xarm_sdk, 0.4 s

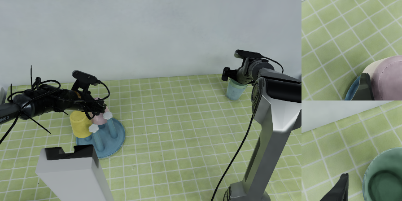R 483 -482 103, 56 -23 -80, -38 -92 0, 99. L 382 86 138, 53 -32 -78, -52 -86 -1, 58. Camera -130 -55 727, 65 -7 -76, -10 -100 0
right.set_servo_cartesian([483.4, -482.4, 103.5, -179.9, -37.2, -22.5])
right.set_gripper_position(839)
left.set_servo_cartesian([382.2, 86.4, 137.6, -179.5, -38.4, -31.3])
left.set_gripper_position(492)

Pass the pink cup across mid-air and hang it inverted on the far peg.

right.set_servo_cartesian([483.4, -482.3, 103.5, -179.8, -37.2, -22.6])
right.set_gripper_position(522)
left.set_servo_cartesian([381.3, 86.2, 137.0, -179.3, -37.9, -31.5])
left.set_gripper_position(600)
